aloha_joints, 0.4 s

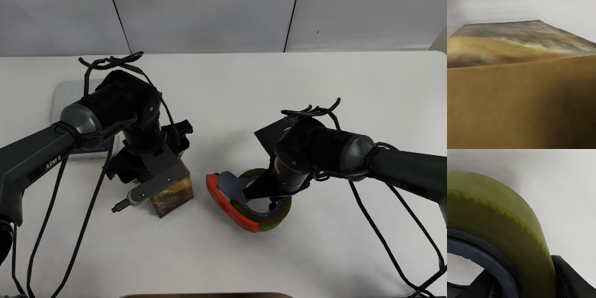R joints 44 104 -61 -5 49 26, 239 -82 87, 4 0 -100, 39 -92 1, 28. L joints -32 99 -67 3 64 114, 275 155 129, -2 2 -100, -55 84 2, 81. Camera 9 31 772, 42 -1 -91, -1 -100 0
[-0.550, 1.736, -1.173, 0.045, 1.112, 1.992, 0.81, 0.766, 1.822, -1.070, -0.092, 0.847, 0.462, 0.28]

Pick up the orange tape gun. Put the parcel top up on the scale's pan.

[-0.544, 1.728, -1.192, 0.045, 1.115, 1.999, 0.77, 0.779, 1.811, -1.031, -0.091, 0.856, 0.440, 0.00]
